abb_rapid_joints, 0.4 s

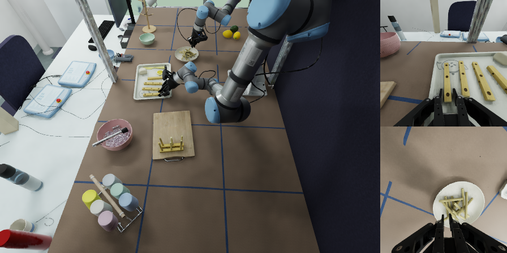R joints 29 -80 116 -91 94 -51, 399 -332 89, 21 -18 -96, 87 49 10, 16. L joints -27 -131 -70 -122 -62 -76, 620 143 19, 73 9 -68, 11 -99 -1, 32. Camera 357 1109 1015, 3 -57 -82, -100 -4 -1
T_ROB_R: MoveAbsJ [29.5,-80.0,116.0,-90.6,94.2,-51.4], vmax, fine, tool0;
T_ROB_R: g_MoveTo 16.4;
T_ROB_L: MoveAbsJ [-27.0,-130.8,-70.1,-122.1,-61.8,-76.2], vmax, fine, tool0;
T_ROB_L: g_MoveTo 31.6;

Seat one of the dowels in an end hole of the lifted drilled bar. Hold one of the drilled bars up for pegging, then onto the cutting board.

T_ROB_R: MoveAbsJ [25.3,-83.8,116.9,-83.4,85.8,-82.2], vmax, fine, tool0;
T_ROB_R: g_MoveTo 15.5;
T_ROB_L: MoveAbsJ [-27.2,-130.8,-70.1,-122.1,-61.9,-76.2], vmax, fine, tool0;
T_ROB_L: g_MoveTo 31.9;
